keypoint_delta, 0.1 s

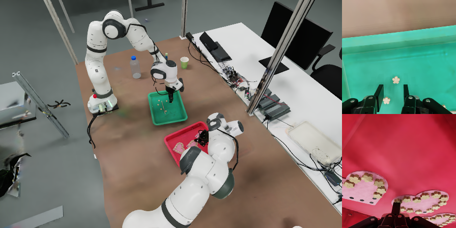R 173 1173 672, -62 76 18, -27 1 -96, 0. L -5 1161 1034, -1 100 0, 11 0 -99, 34. Camera 1196, 0 79 61, 100 0 0

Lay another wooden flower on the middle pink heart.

R499503497501502502499502494 L511518498498501504501501495
